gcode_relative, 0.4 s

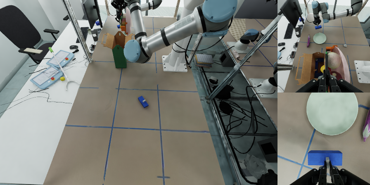R 696 -679 120, 1 -5 -100, 94 34 0, 10. L 565 2 555, 1 -45 -89, -100 -3 0, 8. Camera 388 1115 996, 1 -56 -83, -100 -3 1

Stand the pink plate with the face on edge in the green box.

T1 G91 G1 X0.0 Y0.0 Z0.0 A0.0 B0.0 C0.0 S0.0
T2 G91 G1 X17.3 Y-2.6 Z-4.6 A0.0 B0.0 C0.0 S0.0
